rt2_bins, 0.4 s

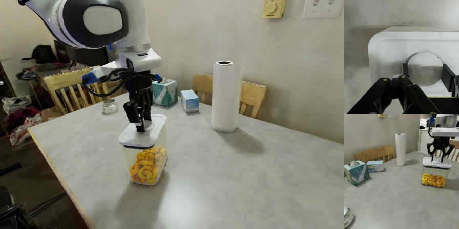R 539 -54 172, 1 0 -100, 87 49 1, 50. Camera 279 -429 433, 63 62 -47, 68 -73 -6

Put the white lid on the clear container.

0 128 129 140 128 130 128 37
